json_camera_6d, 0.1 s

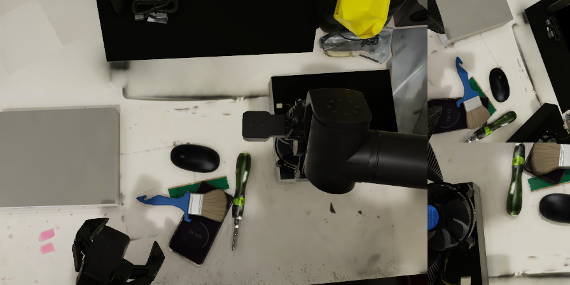R 173 9 1025, 0 18 98, 3 -98 18, 92. L -150 159 941, 21 -41 89, 90 43 -2, 95. Camera 1117, 0 -19 -98
{"right": {"position": [0.173, 0.009, 1.025], "rotation": [-1.000, -0.031, 0.004, 0.031, -0.984, 0.177], "gripper": 0.092}, "left": {"position": [-0.150, 0.159, 0.941], "rotation": [0.370, -0.807, -0.460, 0.904, 0.426, -0.020], "gripper": 0.095}}

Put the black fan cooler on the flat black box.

{"right": {"position": [0.199, 0.005, 1.038], "rotation": [-0.996, -0.091, 0.017, 0.092, -0.979, 0.184], "gripper": 0.051}, "left": {"position": [-0.141, 0.156, 0.947], "rotation": [0.443, -0.788, -0.428, 0.863, 0.504, -0.036], "gripper": 0.095}}
